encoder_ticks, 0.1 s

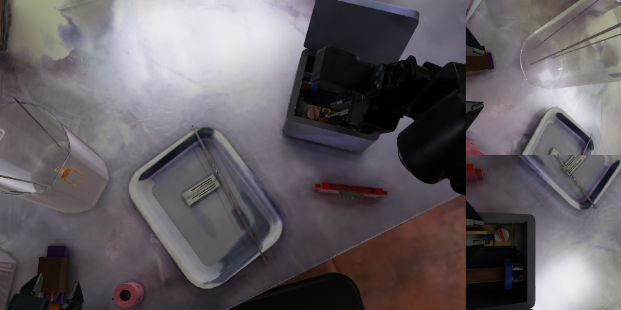R joints -18 -43 35 -125 11 78 61, 395 -202 135, 19 32 -93, 87 -49 1, 14. L joints 63 43 18 -144 25 36 -1, 246 294 112, 65 -22 -72, -45 -88 -14, 48. Camera 206 25 1006, 19 -5 -98, -26 -97 0
1847,1555,2447,621,2175,2941,2737,14,2769,2532,2256,407,2337,2458,2032,48

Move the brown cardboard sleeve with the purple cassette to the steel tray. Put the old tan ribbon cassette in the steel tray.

1848,1555,2447,621,2175,2942,2738,14,2738,2504,2280,432,2394,2492,2023,52
